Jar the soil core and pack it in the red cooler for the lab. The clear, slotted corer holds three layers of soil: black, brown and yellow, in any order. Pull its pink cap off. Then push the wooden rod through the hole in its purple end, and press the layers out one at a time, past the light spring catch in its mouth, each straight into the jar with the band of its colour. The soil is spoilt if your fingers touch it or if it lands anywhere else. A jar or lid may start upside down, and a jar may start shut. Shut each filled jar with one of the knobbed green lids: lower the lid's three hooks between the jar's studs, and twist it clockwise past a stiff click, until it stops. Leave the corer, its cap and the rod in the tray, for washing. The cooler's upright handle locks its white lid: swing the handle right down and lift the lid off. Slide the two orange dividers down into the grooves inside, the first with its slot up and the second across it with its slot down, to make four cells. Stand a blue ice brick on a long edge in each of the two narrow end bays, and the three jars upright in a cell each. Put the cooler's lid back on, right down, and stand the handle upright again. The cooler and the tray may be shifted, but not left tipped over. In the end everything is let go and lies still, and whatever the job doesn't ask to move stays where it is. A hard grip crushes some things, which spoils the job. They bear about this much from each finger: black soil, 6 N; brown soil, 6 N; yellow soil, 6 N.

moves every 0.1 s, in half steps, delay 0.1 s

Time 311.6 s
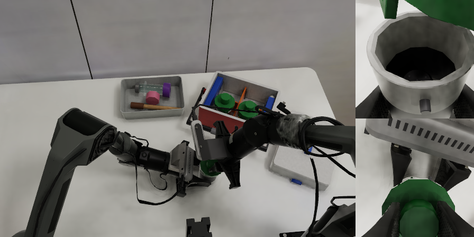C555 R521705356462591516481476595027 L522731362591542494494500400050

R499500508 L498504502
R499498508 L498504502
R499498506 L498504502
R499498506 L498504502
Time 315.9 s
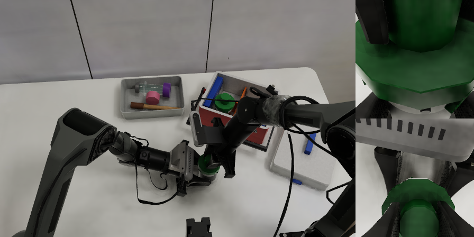C555 R520712362463593497486497599028 L522731362591542495495500400050

R496506498
R498506498
R498506498
R496506498
R496506498
R496506498
R496506498498516500490
R496506498496530502490
R496506500496544502490
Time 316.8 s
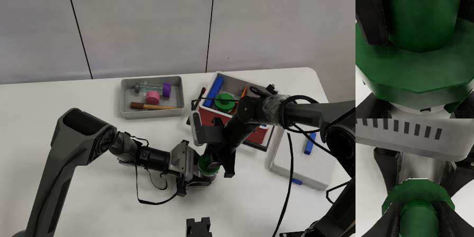C555 R520712362463593498489498599028 L522731362591542495495500400050

R496506500498550502490
R496506500498552502490
R496504500498552502490
R496504500498550500490
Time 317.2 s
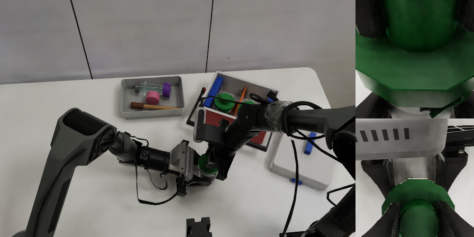C555 R520712362463593508518499598028 L522731362591542495495500400050

R498506500498550500490
R500504502498552502490
R500504500500552502490
R500504500500552502490
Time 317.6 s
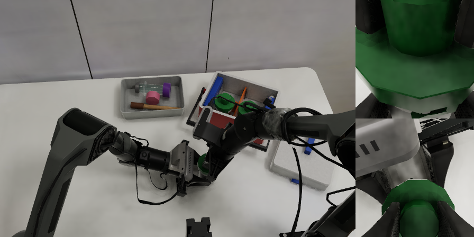C555 R520713363467593516541499591028 L522731362591542495495500400050

R498504500500552502490
R500504500500534502490
R500504500500518502490
R498504500498512504490
